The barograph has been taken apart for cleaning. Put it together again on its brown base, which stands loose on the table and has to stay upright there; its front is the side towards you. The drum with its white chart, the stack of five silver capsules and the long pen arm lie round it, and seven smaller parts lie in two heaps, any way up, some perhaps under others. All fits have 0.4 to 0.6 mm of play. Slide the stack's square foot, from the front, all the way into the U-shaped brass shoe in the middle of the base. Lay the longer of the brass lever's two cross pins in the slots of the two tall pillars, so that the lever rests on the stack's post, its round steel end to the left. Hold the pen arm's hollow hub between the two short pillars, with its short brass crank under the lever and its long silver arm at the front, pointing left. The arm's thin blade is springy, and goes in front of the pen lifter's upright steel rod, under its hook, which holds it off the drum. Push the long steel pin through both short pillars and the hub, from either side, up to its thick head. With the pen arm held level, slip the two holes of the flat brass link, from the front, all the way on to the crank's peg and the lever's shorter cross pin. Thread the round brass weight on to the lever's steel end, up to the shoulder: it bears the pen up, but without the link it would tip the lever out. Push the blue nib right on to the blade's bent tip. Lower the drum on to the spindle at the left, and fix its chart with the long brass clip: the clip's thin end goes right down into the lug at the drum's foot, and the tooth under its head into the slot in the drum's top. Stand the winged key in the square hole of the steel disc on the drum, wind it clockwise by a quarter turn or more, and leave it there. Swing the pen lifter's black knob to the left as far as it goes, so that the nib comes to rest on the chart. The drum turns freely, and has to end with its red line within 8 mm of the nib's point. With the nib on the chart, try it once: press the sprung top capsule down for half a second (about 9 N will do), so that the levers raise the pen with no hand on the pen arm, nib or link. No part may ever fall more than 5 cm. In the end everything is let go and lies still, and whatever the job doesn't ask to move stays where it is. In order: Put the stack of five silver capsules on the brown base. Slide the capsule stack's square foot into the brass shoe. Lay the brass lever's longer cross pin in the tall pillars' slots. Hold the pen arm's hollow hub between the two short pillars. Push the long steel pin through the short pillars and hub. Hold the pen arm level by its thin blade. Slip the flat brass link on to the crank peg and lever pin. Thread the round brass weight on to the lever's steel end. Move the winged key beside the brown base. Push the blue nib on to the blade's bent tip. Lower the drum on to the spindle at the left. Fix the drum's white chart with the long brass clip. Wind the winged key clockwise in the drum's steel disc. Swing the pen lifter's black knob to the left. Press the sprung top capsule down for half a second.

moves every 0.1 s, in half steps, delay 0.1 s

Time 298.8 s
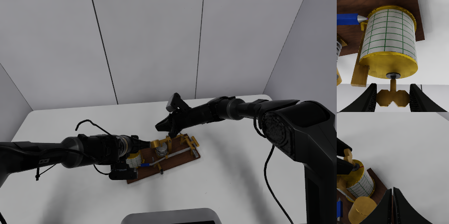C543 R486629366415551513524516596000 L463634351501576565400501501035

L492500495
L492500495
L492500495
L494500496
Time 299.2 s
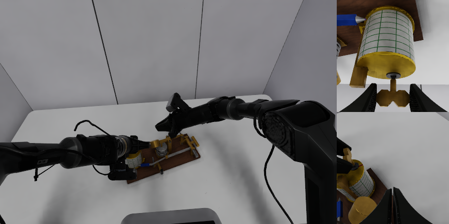C543 R486629366415551513524516596000 L462634351501576565400501501035

L494500496
L496500498
L496500498
hold
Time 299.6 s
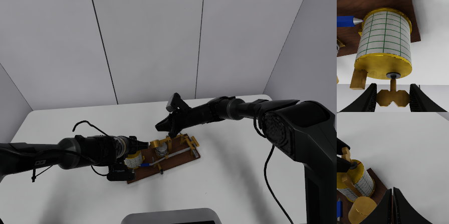C543 R486629366415551513524516596000 L461634351501576565400501500035

L496500498
hold
L498500498
L498500498
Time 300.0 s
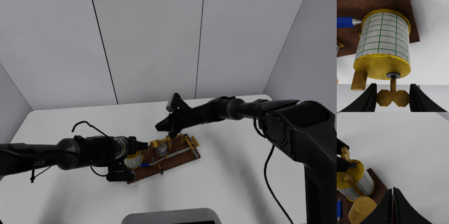C543 R486629366415551513524516596000 L461634350501576565400501500035

L498500496
hold
hold
L500500496
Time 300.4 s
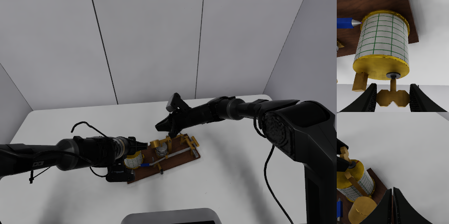C543 R486629366415551513524516596000 L461634350501576565400501500035

L500500496
L500500496
L500500496
L500500496
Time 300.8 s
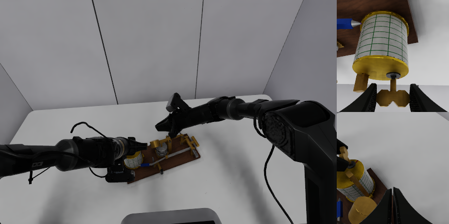C543 R486629366415551513524516596000 L460633349500576565400501500035

L498500496
hold
L500500496
L500500496
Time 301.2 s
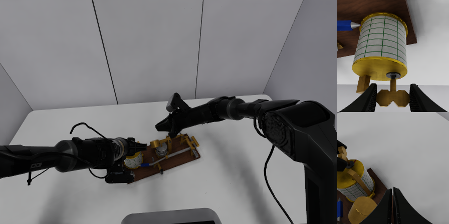C543 R486629366415551513524516596000 L460633349500576565400500500035

L498500496
hold
hold
L500500498
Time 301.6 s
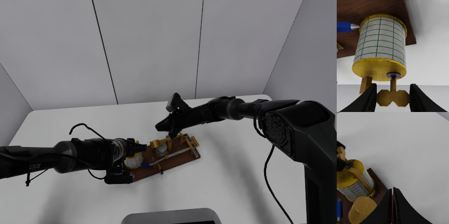C543 R486629366415551513524516596000 L460633348500576565400500500035

hold
L500500496
hold
L500500496
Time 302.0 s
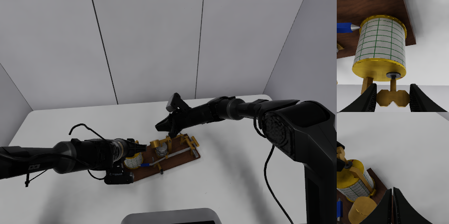C543 R486629366415551513524516596000 L460633348500576565400500500035

hold
L500500496
hold
hold
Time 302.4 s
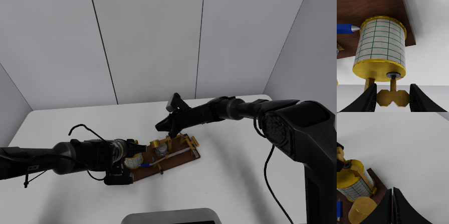C543 R486629366415551513524516596000 L460633348500576565400501500035

L500500498
L500500496
L500500496
L502500496
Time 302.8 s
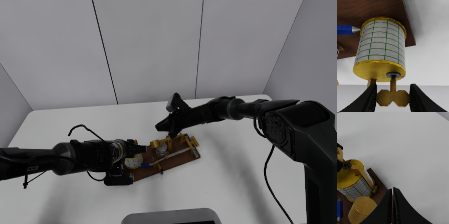C543 R486629366415551513524516596000 L460633347500576565400500500035

hold
L502500496
hold
hold
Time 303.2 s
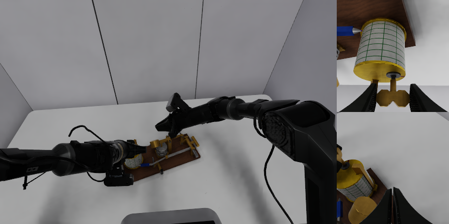C543 R486629366415551513524516596000 L460633347500576565400500500035

L502500498
L502500496
L502500496
L502500496
